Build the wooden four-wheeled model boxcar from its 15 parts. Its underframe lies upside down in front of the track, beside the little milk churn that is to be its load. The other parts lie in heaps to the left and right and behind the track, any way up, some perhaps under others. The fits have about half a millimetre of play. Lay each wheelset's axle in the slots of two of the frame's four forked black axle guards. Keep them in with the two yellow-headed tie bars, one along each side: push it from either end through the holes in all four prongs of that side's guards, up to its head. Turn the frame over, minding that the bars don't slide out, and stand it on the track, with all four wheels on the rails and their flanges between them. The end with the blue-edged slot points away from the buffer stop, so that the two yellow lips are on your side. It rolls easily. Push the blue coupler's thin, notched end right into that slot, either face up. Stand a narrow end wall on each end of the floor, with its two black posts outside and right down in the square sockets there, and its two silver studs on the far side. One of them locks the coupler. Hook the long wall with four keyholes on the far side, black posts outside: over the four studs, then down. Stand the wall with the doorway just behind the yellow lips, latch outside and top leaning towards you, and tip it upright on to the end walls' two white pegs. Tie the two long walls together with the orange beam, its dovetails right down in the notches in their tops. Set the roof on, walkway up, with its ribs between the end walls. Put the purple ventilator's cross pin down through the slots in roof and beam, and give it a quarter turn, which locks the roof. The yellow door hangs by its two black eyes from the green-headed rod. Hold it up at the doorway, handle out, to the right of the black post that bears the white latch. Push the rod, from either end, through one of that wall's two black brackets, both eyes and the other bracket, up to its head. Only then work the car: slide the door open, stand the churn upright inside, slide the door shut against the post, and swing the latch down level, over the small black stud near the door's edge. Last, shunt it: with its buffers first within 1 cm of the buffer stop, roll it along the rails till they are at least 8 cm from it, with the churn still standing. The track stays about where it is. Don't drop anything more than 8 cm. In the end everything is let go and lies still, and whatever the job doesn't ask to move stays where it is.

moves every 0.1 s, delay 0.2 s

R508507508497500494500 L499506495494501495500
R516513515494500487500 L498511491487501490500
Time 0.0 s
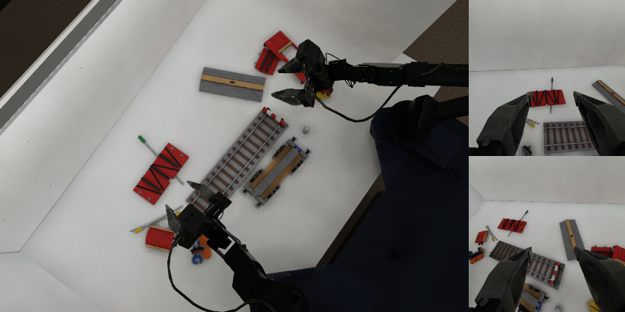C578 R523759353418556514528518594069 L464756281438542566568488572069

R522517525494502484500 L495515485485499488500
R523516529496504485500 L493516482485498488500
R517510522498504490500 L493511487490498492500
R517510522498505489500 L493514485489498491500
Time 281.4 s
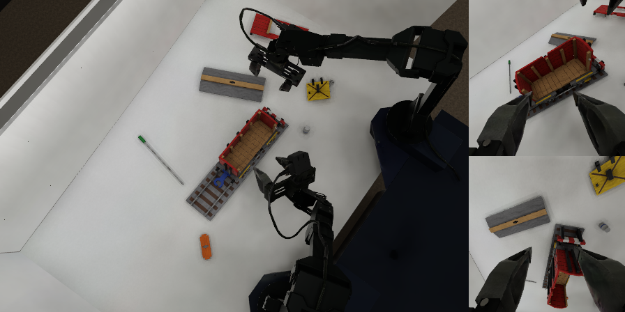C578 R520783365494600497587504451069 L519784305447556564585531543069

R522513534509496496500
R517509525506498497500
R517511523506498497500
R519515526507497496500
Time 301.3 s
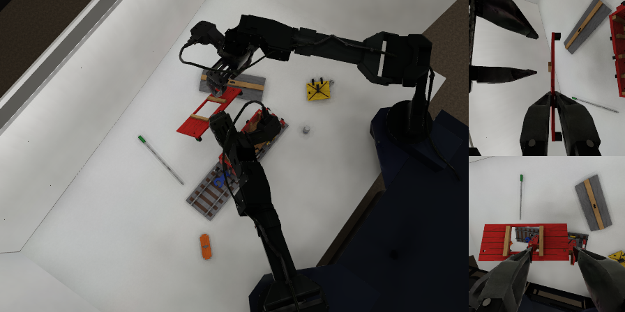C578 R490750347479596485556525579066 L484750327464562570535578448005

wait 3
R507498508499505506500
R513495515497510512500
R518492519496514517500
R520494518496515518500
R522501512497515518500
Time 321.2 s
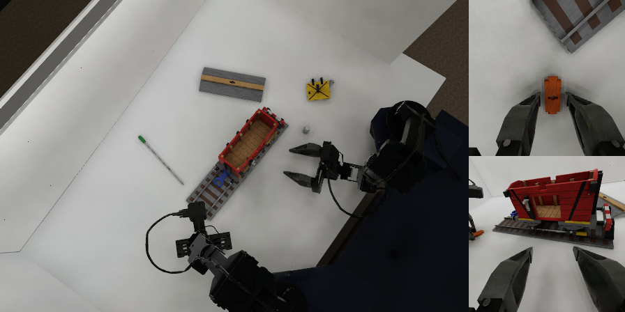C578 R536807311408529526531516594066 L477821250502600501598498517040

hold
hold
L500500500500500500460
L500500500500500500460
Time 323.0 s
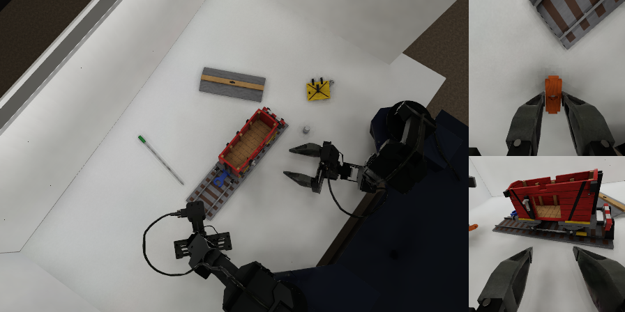C578 R536807311408529526531516594066 L478810250502600501598498521025

L530457532497489502490
L528460541497490503490
L522467541498492503490
L519472540499494502490
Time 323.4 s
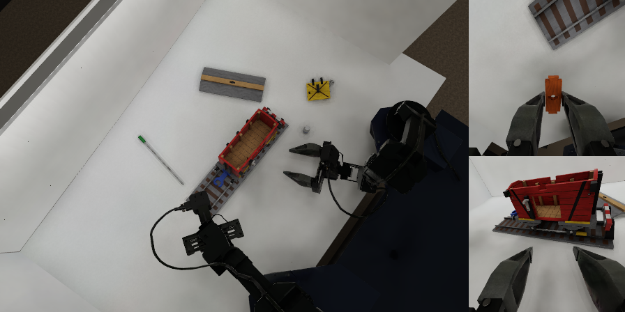C578 R536807311408529526531516594066 L486797256501600497593501536025

L516475537499495502490
L515478537499495502490
L516479538499495502490
L515480538499495502490
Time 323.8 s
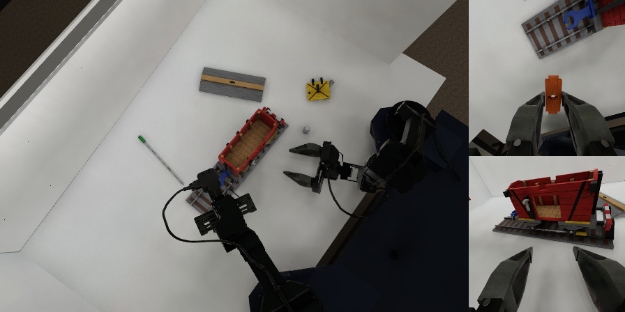C578 R536807311408529526531516594066 L492788268499600494589504545025

L515481540499495502490
L515482540499495502490
L515483540499495502490
L515484541499495502490
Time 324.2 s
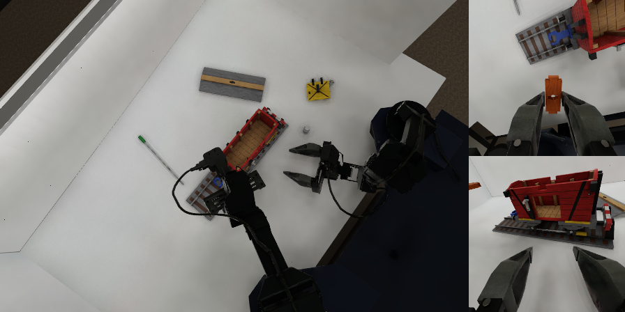C578 R536807311408529526531516594066 L498782280498600491585506552025

L515485542499494502490
L515485543500494502490
L514487543500494502490
L514488544500493502490
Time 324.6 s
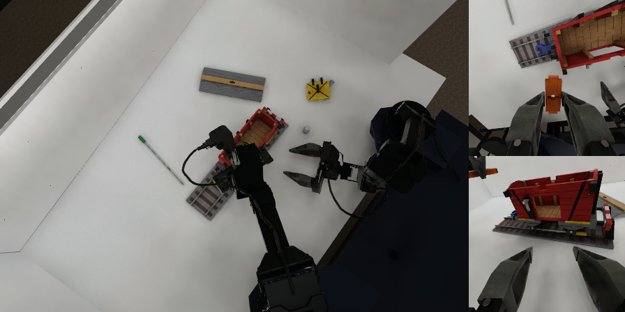C578 R536807311408529526531516594066 L503778294497599488580509559025

L514488544500493502490
L511493544499492502490
L509497542499491502490
L507499538499491502490
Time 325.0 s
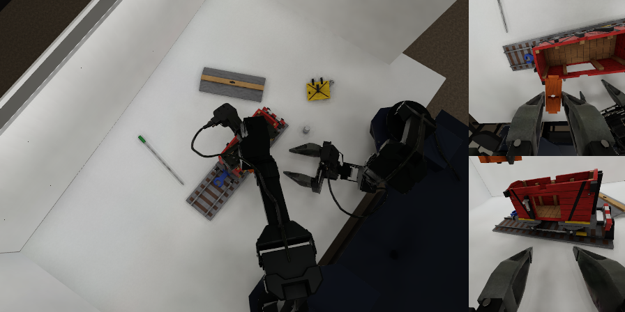C578 R536807311408529526531516594066 L506776306497599486575512565025

L506497531500493502490
L504501522501495502490
L502504515501497502490
L501505512502497502490
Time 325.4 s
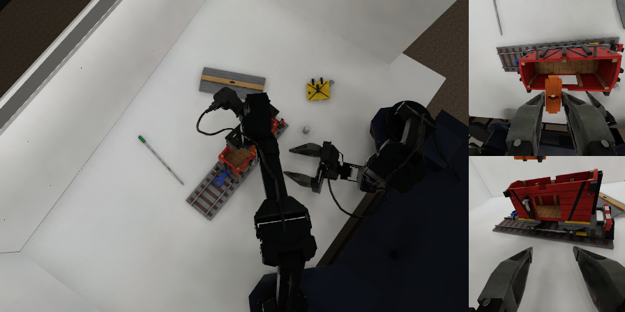C578 R536807311408529526531516594066 L507778317497598482568515572025

L500502510502498502490
L500501510502498502490
L500500509502498502490
L500500509502498502490
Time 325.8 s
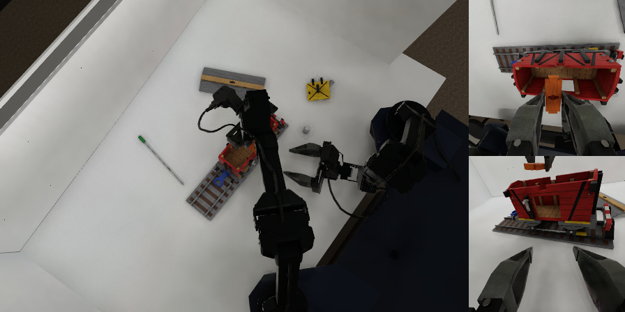C578 R536807311408529526531516594066 L507782319497598481565517574025

L500500510502498502490
L499498509502499501490
L500496507
L500493507503500501490
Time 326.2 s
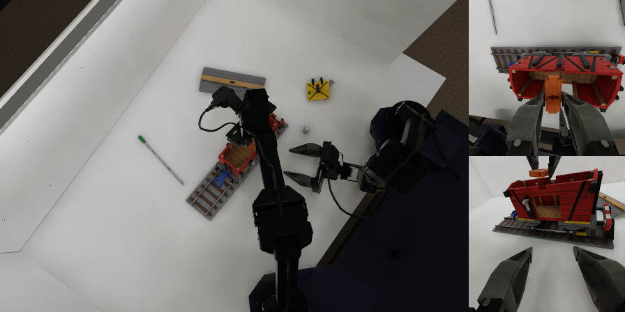C578 R536807311408529526531516594066 L507785321497598480563518576025

L501493506503500501490
L501492506503500501490
L501492505
L500493504
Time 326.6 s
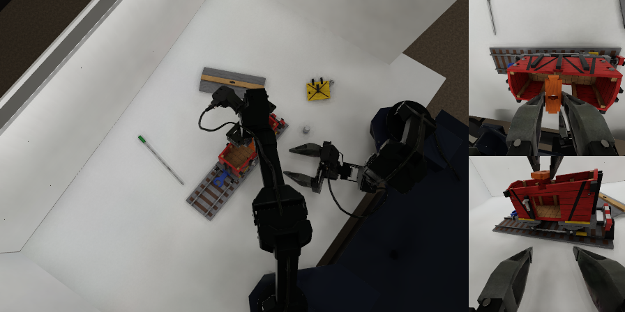C578 R536807311408529526531516594066 L507785321497598480563517576025

L500494503
L500494503
L501496502
L501497500
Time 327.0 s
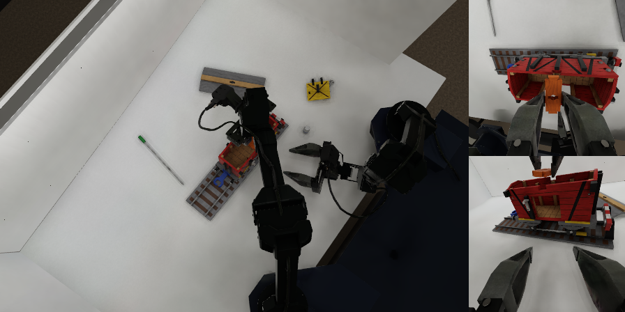C578 R536807311408529526531516594066 L507784322497598481563517576025

L501498500
hold
hold
hold
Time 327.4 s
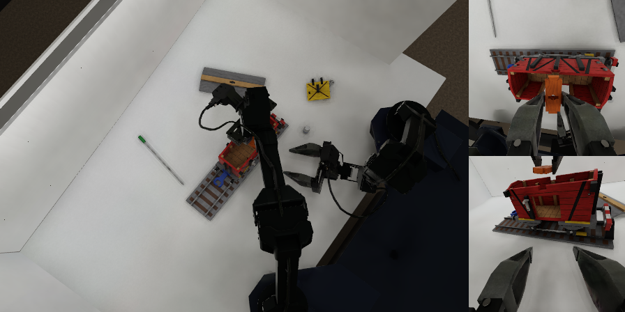C578 R536807311408529526531516594066 L507783322496598482563516576025

L501503499
L502505498499500501490
L502507498
L502508498
L501507498
L501506498
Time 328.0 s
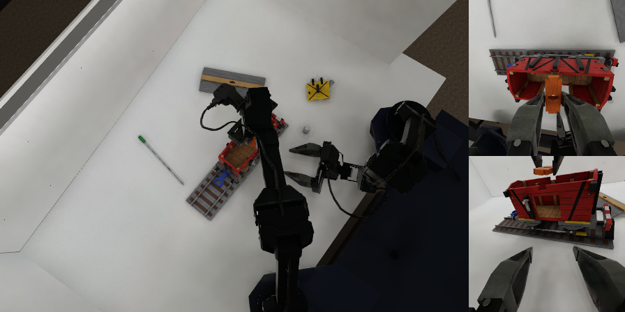C578 R536807311408529526531516594066 L508784322495598483563516576025

L501505498
L500505497
L500505497
L500506498
L500504498
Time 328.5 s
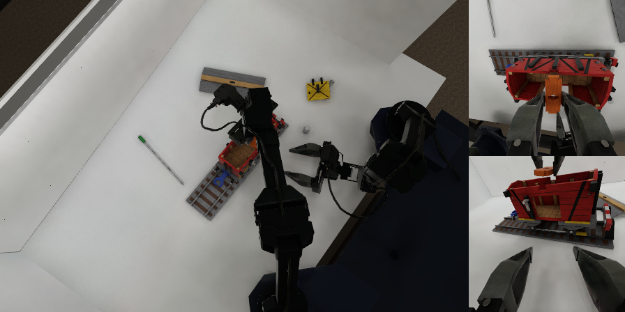C578 R536807311408529526531516594066 L508784322495598483563516576025

L500504498
L500504499
L500503500
hold
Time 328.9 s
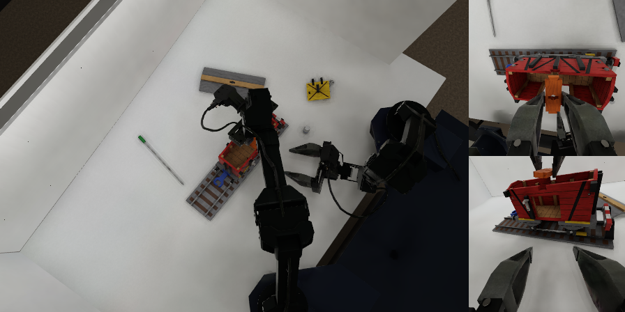C578 R536807311408529526531516594066 L508785322495598482563517576025

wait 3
L498499501
L497498502501499500490
L497498501
L498498502
L499498502
L498498502
L498498501
L499498501
L498499501
L498499501
hold
hold
